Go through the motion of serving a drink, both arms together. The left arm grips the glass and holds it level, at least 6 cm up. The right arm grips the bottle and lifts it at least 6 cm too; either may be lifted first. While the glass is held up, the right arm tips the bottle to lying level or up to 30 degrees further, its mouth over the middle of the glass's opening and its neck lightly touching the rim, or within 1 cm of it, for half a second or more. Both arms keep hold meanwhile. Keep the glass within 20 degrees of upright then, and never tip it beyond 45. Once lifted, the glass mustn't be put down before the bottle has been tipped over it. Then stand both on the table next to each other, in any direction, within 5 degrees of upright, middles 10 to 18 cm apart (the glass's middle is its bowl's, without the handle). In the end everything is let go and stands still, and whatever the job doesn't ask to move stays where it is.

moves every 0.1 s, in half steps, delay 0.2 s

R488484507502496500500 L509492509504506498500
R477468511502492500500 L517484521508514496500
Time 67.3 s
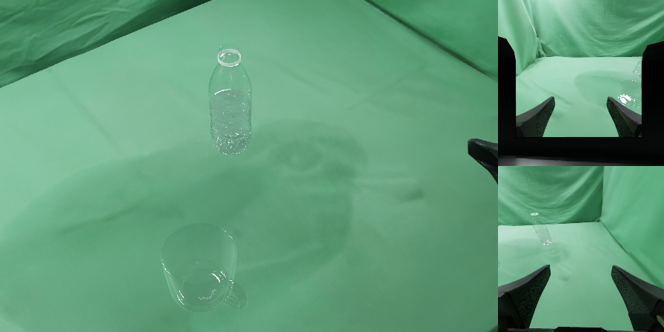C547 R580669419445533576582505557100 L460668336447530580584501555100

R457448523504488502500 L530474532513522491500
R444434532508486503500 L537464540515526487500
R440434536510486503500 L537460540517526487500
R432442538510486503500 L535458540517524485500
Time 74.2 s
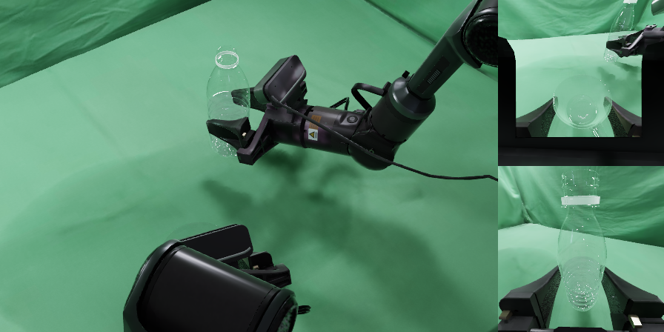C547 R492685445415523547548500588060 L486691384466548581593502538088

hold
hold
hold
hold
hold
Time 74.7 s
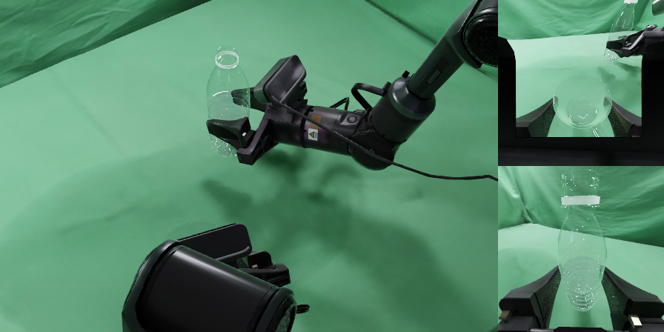C547 R492685445415523547548500588060 L486691384466548581593501538088

hold
hold
hold
R494476504504500508490 L500488504504500502490
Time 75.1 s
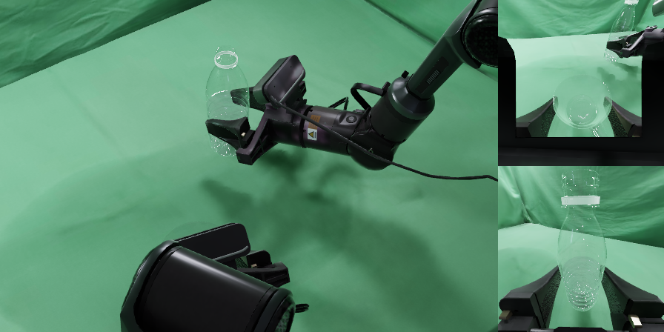C547 R492685445414522547548500588060 L486690384466548581592500538088

R490450507507500514490 L501476508510500501490
R490426507509500513490 L501470508510500501490
R492402504511500511490 L499464508510498501490
R492390503522496505490 L497452510508498503490
R494392500534492498490 L495444510508498505490
R496406498542490491490 L495440510508500507490
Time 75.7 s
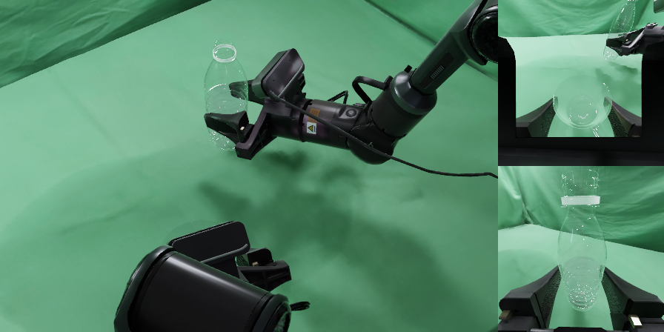C547 R491681446414521547547497588060 L486689384468548581592498538088

R496418498545488487490 L495440510508502507490
R498422498545488487490 L497440512508506507490
R498422498545488489490 L497440514506506506490
R498422496545488489490 L497440516506508506490
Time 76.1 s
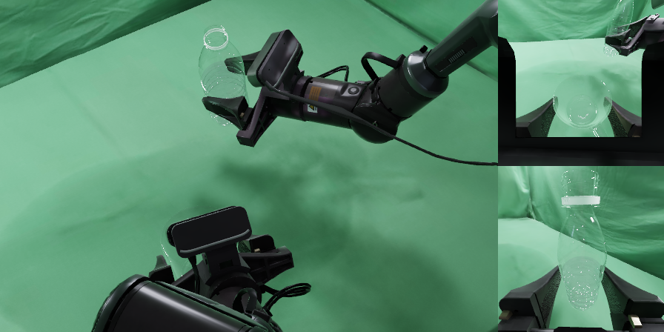C547 R491673445413520546542479588060 L487684384468548582593498537088

R498422496547488489490 L497442518506510508490
R500424494547488487490 L499444520506512508490
R501426492545488487490 L502446524506512508490
R503430490545488487490 L504448530506514508490
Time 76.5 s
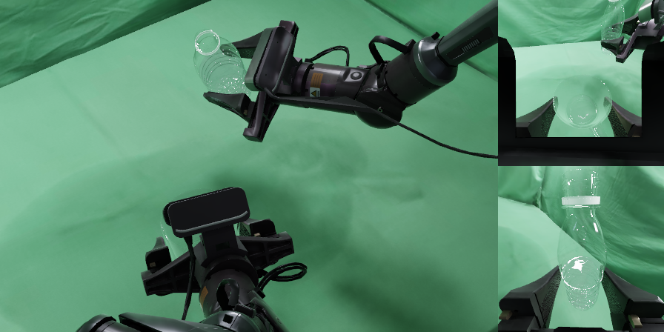C547 R491667444412521543530454584060 L487678386473548583595498532088

R503434486545488487490 L506450532506514508490
R503438482545488487490 L506454534506514508490
R504442476543488485490 L508458536506514508490
R504448470541488485490 L508462538506512508490
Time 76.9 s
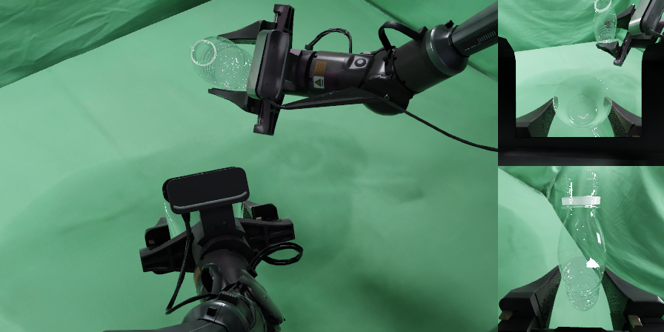C547 R491662443412522541517433572060 L488673389479549584597498525088

R504454468537488488490 L506466538506512506490
R504462472530490492490 L504472532506508508490
R505466480522492495490 L502480528506508506490
R505466482520494497490 L502482526506506506490
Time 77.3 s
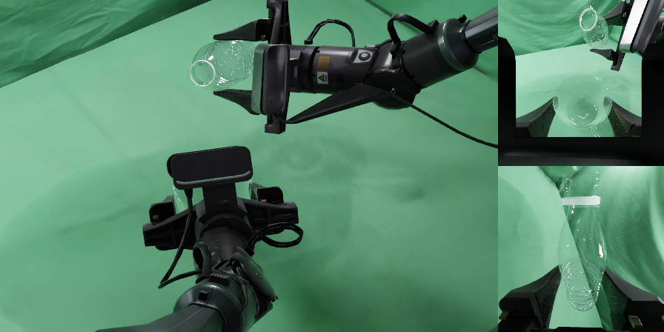C547 R492659438411525539500415553060 L491670394486550586599498517088

R505466482518494499490 L500482528506504504490
R505466484516496501490 L500480524508504505490
R503466484514496503490 L500478524508502503490
R503466484514496503490 L500478524508502503490
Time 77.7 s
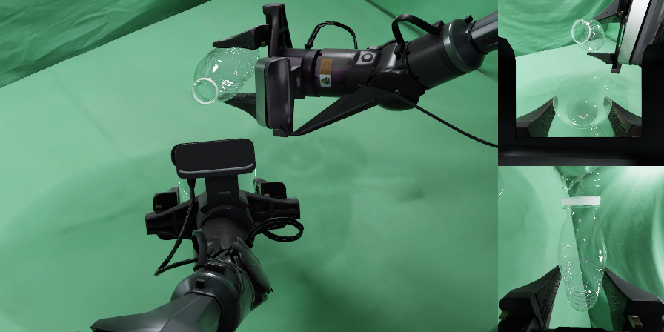C547 R492659436411527538492411544060 L492670396490551586599499513088

R503466488510498505490 L497478522508502503490
R502464494504500508490 L495480516508500503490
R502464498501502508490 L495480512508498503490
R502464498501502510490 L495478512508498505490
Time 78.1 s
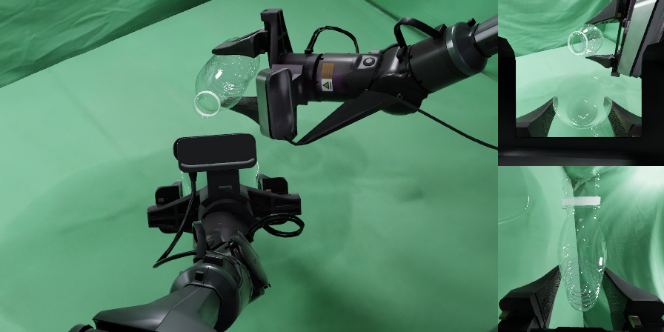C547 R493659434411528537486408537060 L493670398492551586599499510088

R502462498501500510490 L493478512508498505490
R500462498501500512490 L493478512508498505490
R500462498501500512490 L493478512508498503490
R500462498501500512490 L493478512508498503490
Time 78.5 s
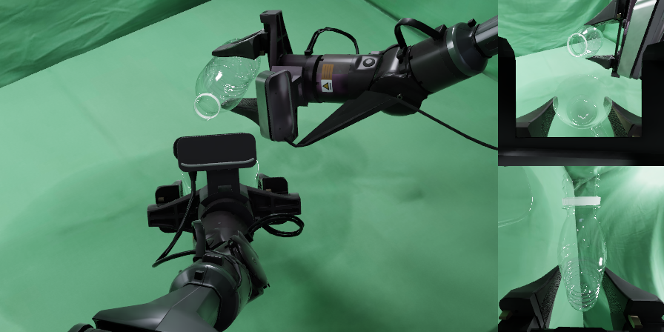C547 R493659433412529537486408537060 L493670398492551586600499510088

R500462498501500512490 L493478512510498503490
R500462498501500512490 L493478512510498503490
R500462498501500512490 L493478512510496505490
R500462498501500512490 L493478510508496505490
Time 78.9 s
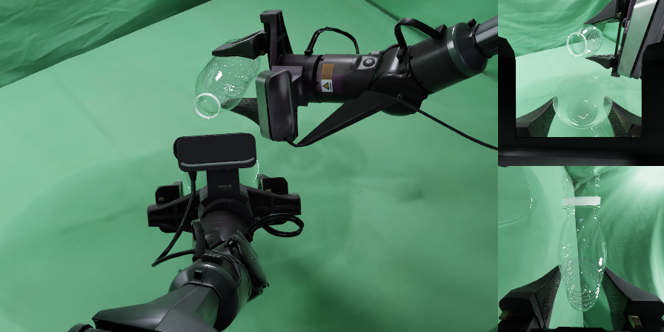C547 R493659433412529537486408537060 L493670398493551586600498509088

R500466498501500510490 L491478511508496505490
R500476500501500508490 L491478513510496505490
R500486500 L493476512510498505490
R500492500 L493476512510498503490
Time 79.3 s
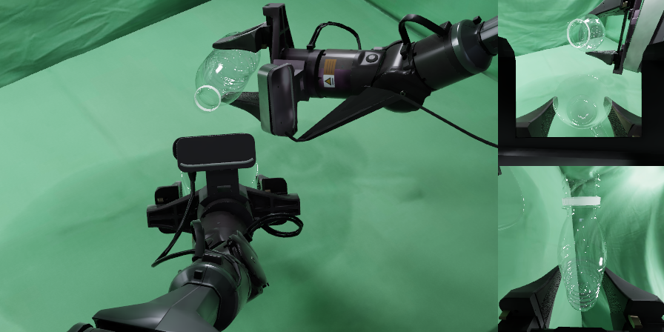C547 R493656433411526537488408536060 L493671398492552585599499510088

R500494500 L493476512510498505490
R500494500 L493476512510498503490
R500494500 L495476512510498505490
R500494502 L495476512510496505490
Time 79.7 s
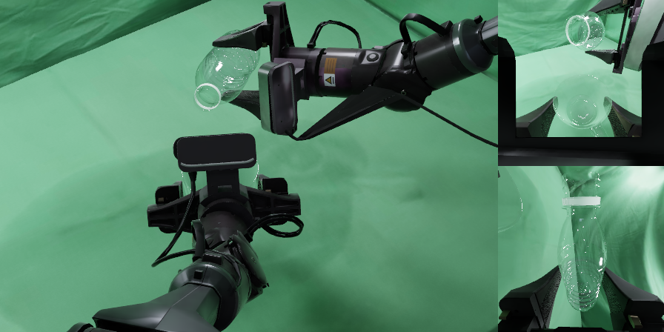C547 R493656433411525537489407536060 L493671398493552585600499510088

R500494500 L493476512510496505490
R500494502 L491476513510496505490
R500496500 L493476512510498505490
R500496502 L493476512510498505490
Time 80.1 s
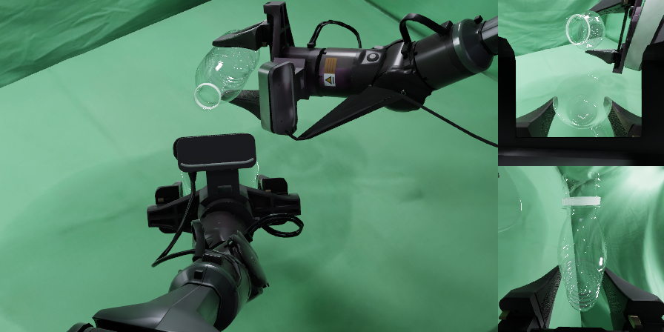C547 R493655433410525537489407536060 L493671398492552585600498510088

R500496502 L493476512510496505490
R500496502 L493476512510496503490
R500496500 L493476512510498505490
R500496502 L493476512510498505490
R500496502 L493476512510496503490
L493476512510496503490
R500496502 L493476512510496503490
R500496502 L493476512510496503490
L491476513510496503490
L493476512510496505490
L493476512510496503490
L493476512510498505490
L493476512510498505490
L493476512510496503490
L493476512510496503490
L493476512510496503490
L493476512510496503490
R500498498506498496490 L493476512510496503490
R500498496514496493490 L493476512510498505490
R499498492525492486490 L493476512510498505490
R497500490533490480490 L493478510510498503490
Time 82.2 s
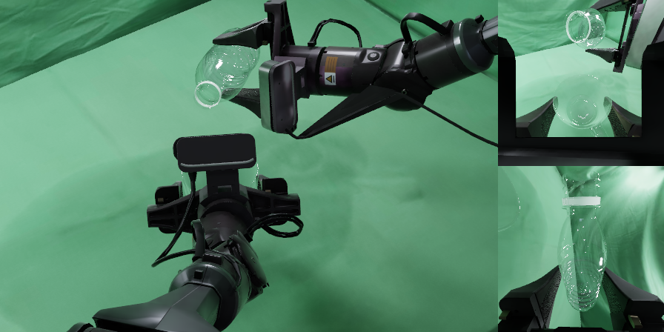C547 R493655433410524537490407535060 L493671398492552585600499510088

R497502486537488478490 L493480510508498503490
R497504484537488476490 L495480508508498503490
R497504482537488476490 L495482508508498503490
R497504484537488476490 L495482508508498503490
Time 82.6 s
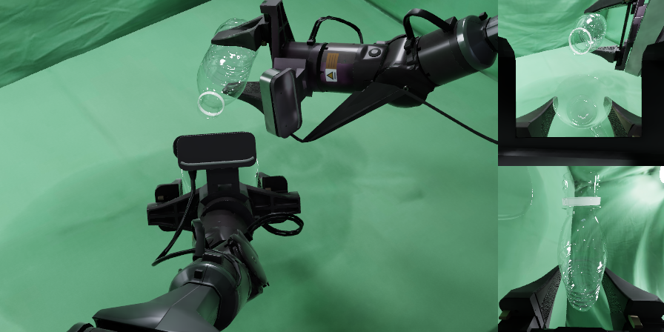C547 R493654433410524537482404521060 L493670398492551586600499510088

R497502486535488476490 L493482508508498503490
R497502486533490478490 L493482508508498503490
R499504486529490480490 L493482508508498503490
R499504488525492482490 L495482508508498503490
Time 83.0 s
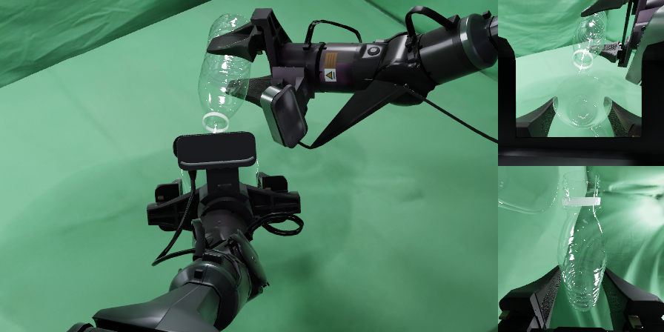C547 R493653431411527536469405496060 L493670399492551586600499510088

R499506490519494485490 L495482508508498503490
R497506492513496487490 L495482508508498503490
R497506492507496492490 L493482508508496503490
R498506494502498494490 L493482508506496504490
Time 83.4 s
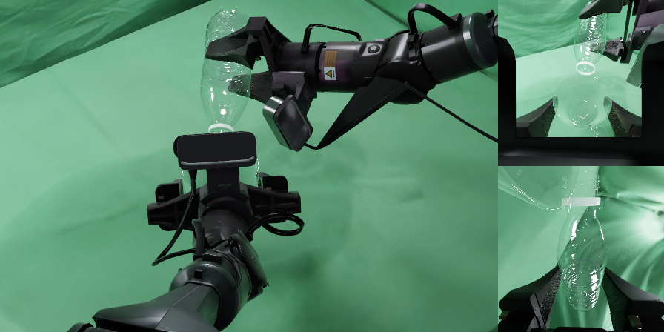C547 R493653430411529536463409482060 L493670399493551586600499509088

R498504494 L493482508506496504490
R498504494 L493484508506498504490
R499506492 L495484508508498503490
R500506494 L497484508508500503490
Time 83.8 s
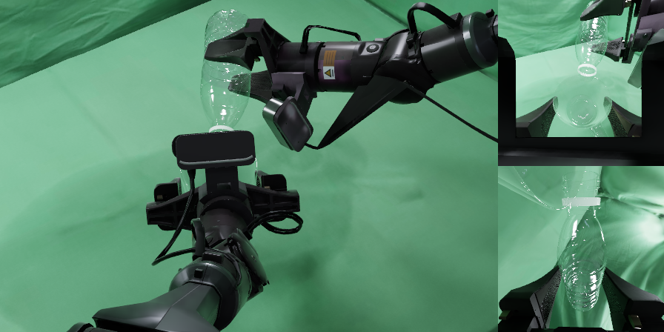C547 R493653430412530536461410479060 L492670399492551586599499511088

R500506494 L496484506506498504490
R500506494 L494484506506498504490
R497508492 L494486506506498506490
R497508492 L494484506506498506490
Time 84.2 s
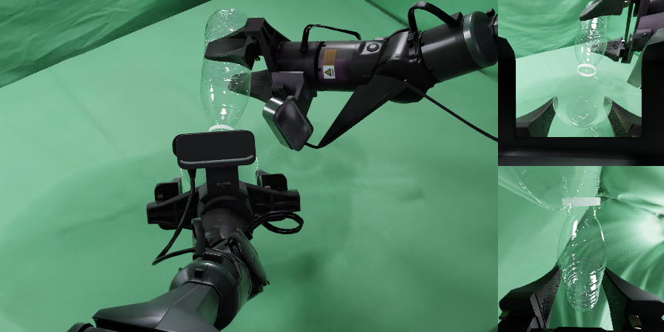C547 R493652430411530536461410479060 L493670399492550586599498510088

R500508494 L494484506506498504490
R500508494 L494484506506498504490
R498508494 L497484508508498503490
R497508492 L497484508506500504490
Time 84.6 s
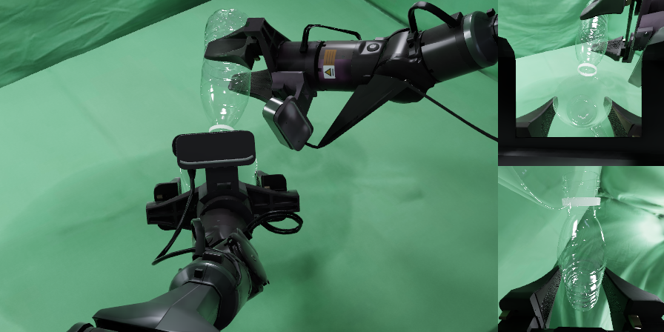C547 R493652430411530536461410479060 L492670399491550586599499511088

R498508494 L494484506506498504490
R500508494 L496484506506498504490
R500508494 L496484506506500504490
R498508494 L497484508506500504490
R498508494 L497484508506498504490
R497508492 L496484506506498504490
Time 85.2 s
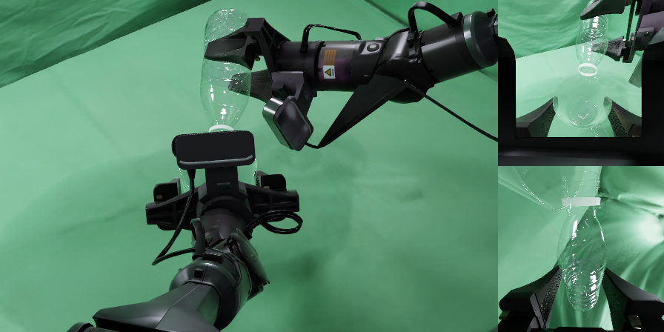C547 R493652430411530536461410479060 L492670399491550586599499511088

R497508492 L496484506506498504490
R500508494 L497484508508500503490
R500508494 L497484508508500503490
R500508494 L496484506508500503490
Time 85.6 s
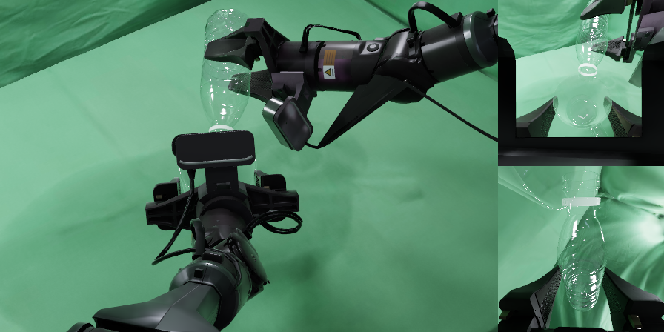C547 R493652430411530536461410479060 L492670399491550586599499511088

R498508494 L494486506506498504490
R500508494 L494486506506498504490
R500508494 L494486506506498504490
R499508488 L492486506506498504490
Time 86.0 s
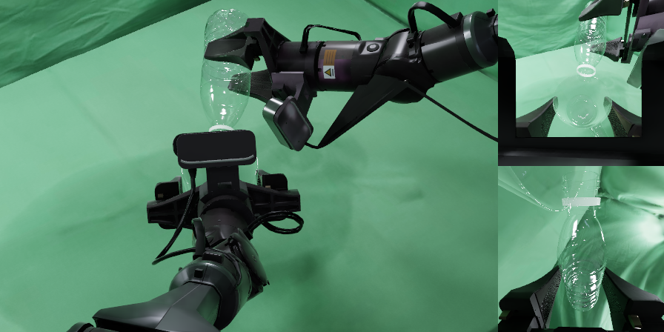C547 R493652430411530536461410479060 L493669399492550586600499510088

R499508480 L492486506506498504490
R499510482 L494486506506498504490
R501512486 L494486506506498504490
R501514492 L494486506506498504490
R504514494 L492486506506498504490
R502512494 L492486506506498504490
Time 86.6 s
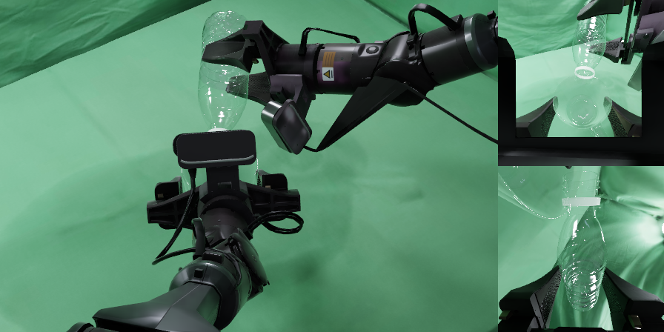C547 R492652428411529535462410479060 L493669399492550586599499510088

R502512494 L494486506506498504490
R502512494 L494486506506498504490
R502512494 L494486506506498504490
R502512494 L494486506506498504490
R502512494 L494486506506498504490
R502510496 L492486506506498504490
R502506498 L492486506506498504490
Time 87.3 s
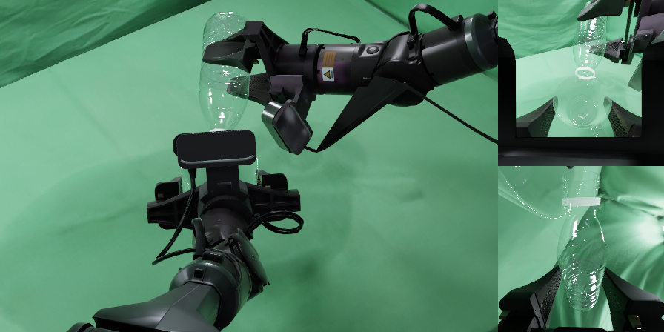C547 R492652428411530536461410479060 L493669399492550586599499510088

R502504498 L494486506506498504490
R500504498 L494486506506498504490
R500504498 L494486506506498504490
L492486506506498504490
L492486506506498504490
L494486506506498504490
L494486506506498504490
L494486506506498504490
L492486506506498504490
R500502502492502503490 L494486506506498504490
R500504504484504507490 L494486506506498504490
R500504506471506512490 L494486506506498504490
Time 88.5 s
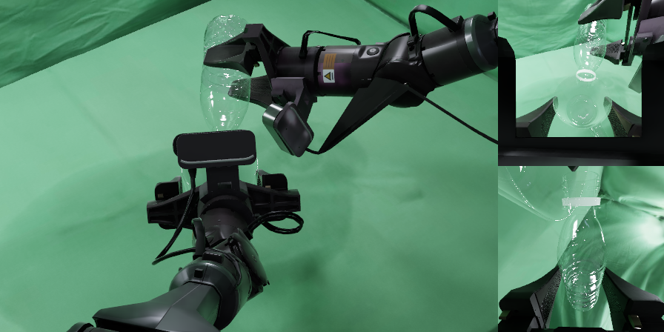C547 R493653428412531535460410480060 L493669399492550586599499510088

R501506510463508514490 L492486506506498504490
R501506516459510517490 L492488506506498504490
R499506518457512517490 L494488504504498504490
R499508518455512519490 L496488504
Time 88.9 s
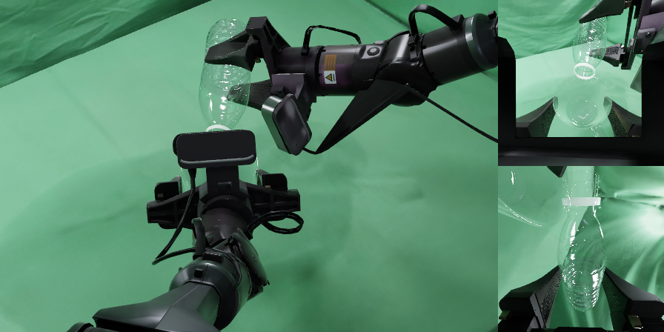C547 R493653428411531534465406495060 L493669399492550586599499510088

R497506518455512519490 L496490504
R495502518457512521490 L492490503
R495502518457512521490 L490490501
R495500518457510521490 L486494497
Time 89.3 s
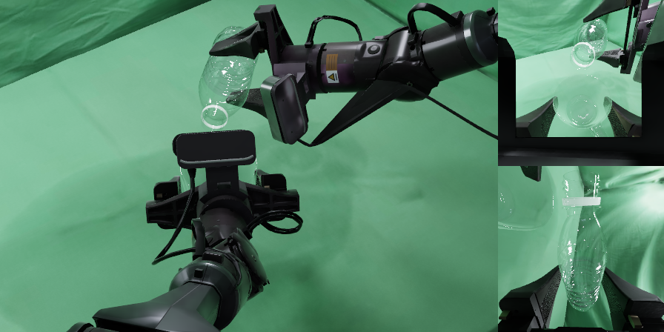C547 R493654429411532533473405518060 L492669399491550586599499510088

R495500518457510521490 L481498491
R495500518457510521490 L479504489
R495498518457512523490 L479506487506502502490
R495496518457512523490 L481508491506502502490
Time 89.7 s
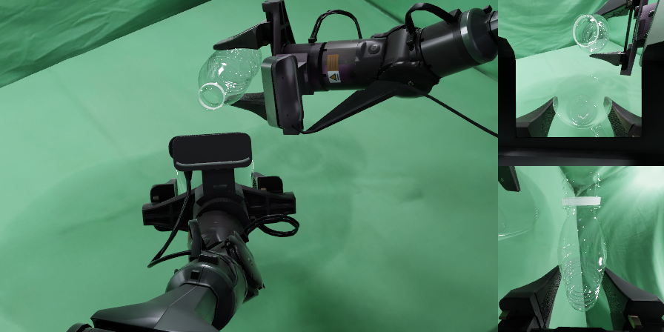C547 R494656432410531531485412545060 L491671398491550586599500510088

R493496518457512523490 L484508493506502502490
R492506504457510521490 L488512495506502504490
R490514493457510521490 L490518495506500504490
R491526489457510521490 L492522497
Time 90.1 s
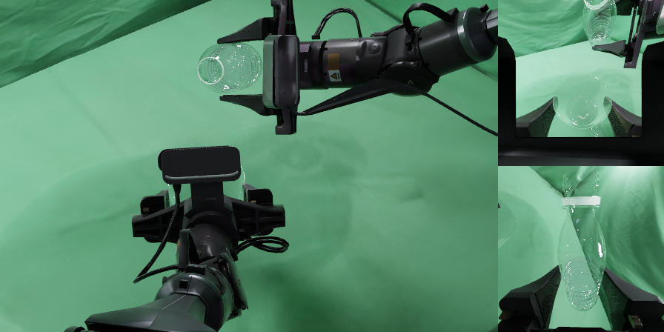C547 R494656433410530531496423563060 L489673397492550586600499509088

R493536488455512521490 L492522499
R493544488453512521490 L492522499504502502490
R496544492455512521490 L492522499
R496542496455512521490 L494522498
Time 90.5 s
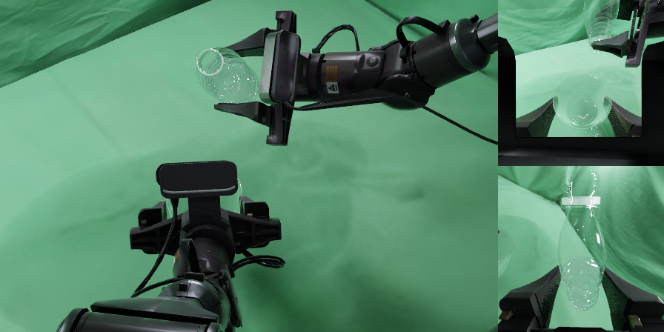C547 R493660432409528530509442581060 L487678396492549587600500509088

R496540498455512521490 L496522498
R496540498455512523490 L496522498
R496542498455512523490 L496522500
R498542500457510521490 L496522500
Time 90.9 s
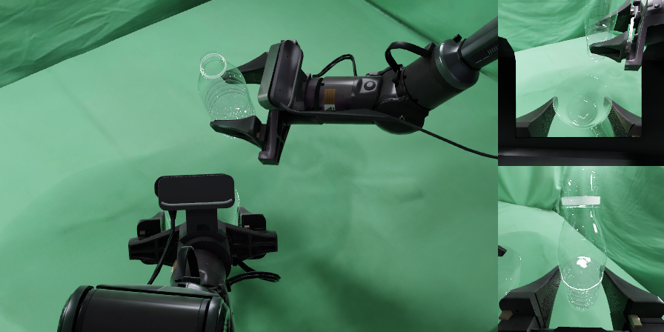C547 R492668430408527530520465592060 L487682395493550587600500508088

R498542500459510519490 L496520500
R498548500467508516490 L498518498
R498552500477506513490 L498512498
R500542500485504509490 L498506498
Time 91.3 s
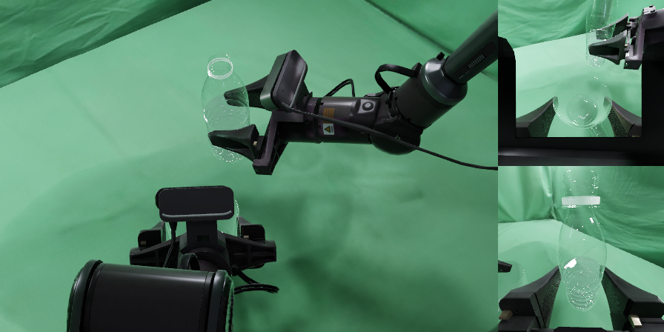C547 R492675430408525530528489595060 L487687395493550587600501508088

R500536500492504506490 L498504498
R500530500 L498504498
R500524500
R500522500 L498506498
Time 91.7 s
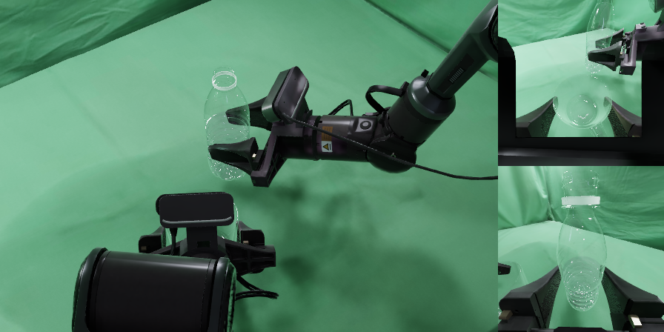C547 R492682430408524531531499595060 L487689395493549587600501508088

R500518500 L498510498
R500518500 L498514498
R500516500 L498514498
R500516500 L500518496
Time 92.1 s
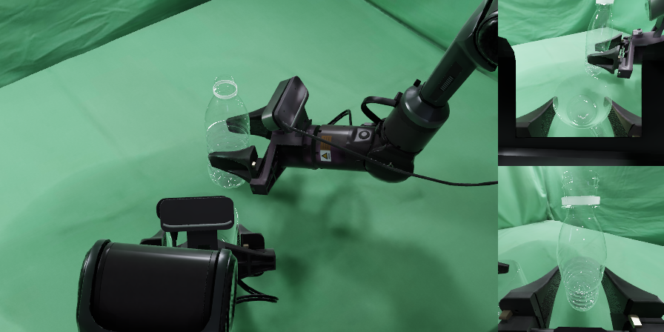C547 R492685430408524531532500595060 L487690395493549587600501508088

R502516500 L500518494
R502518500 L499520490
R502520500 L499522490
R502520500 L499522488494502500490
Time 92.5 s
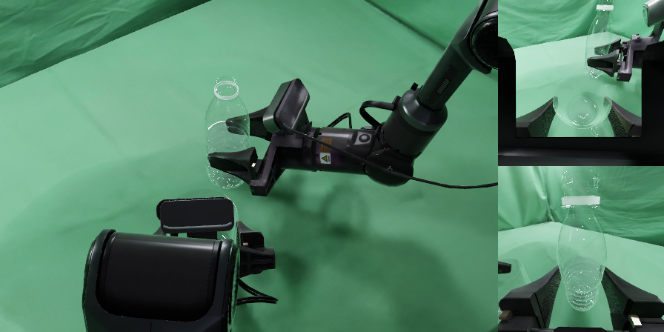C547 R492685430408522531532501595060 L486690397492545589600500508088

R502520500 L499522488494502500490
R502518500 L499522486492500501490
R502518500 L499522486492500501490
R502518500 L499522486492500501490
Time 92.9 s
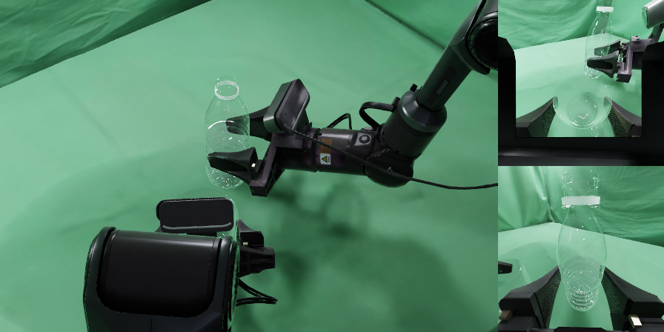C547 R492685430407521531532501595060 L486690397493544589600500508088

R502518500 L499522486492500501490
R502518500 L499522486492500501490
R504518500 L497522486492500501490
R504518500 L497522486492500501490
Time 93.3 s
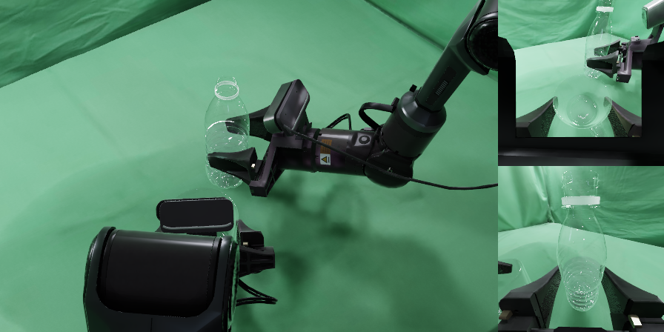C547 R492685430407520531532500595060 L486690397493544589600500508088

R504516500 L499522486492500501490
R504516500 L499522486492500501490
R504516500 L499522486492500501490
R504516500 L499522486492500501490
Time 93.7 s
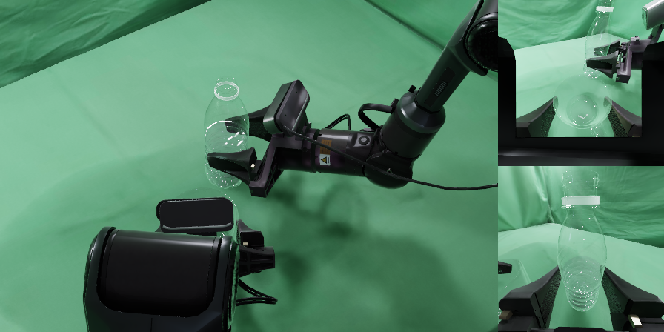C547 R491685430407520531532500595060 L486690397493544589600500508088

R504516498498498494540 L499522486492500501514
R502516498498498494540 L497522486492500501513
R502514498498500494533 L497522486492500501511
R502500500500500498513 L499514492
R500494500 L500508494
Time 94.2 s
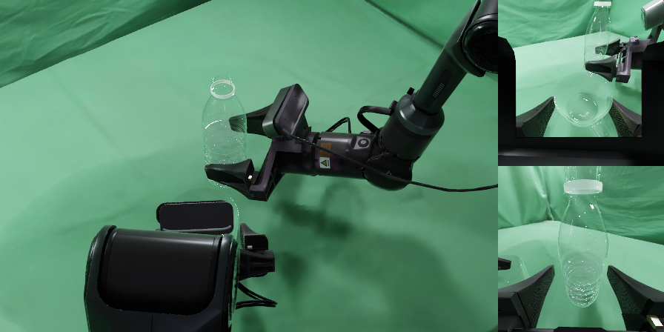C547 R492688430408523531532500595091 L486692396493546589600500508099

R500492498 L500506494
R500492498 L500506496
R510484495 L501498484
R519476491500500504500 L502488472
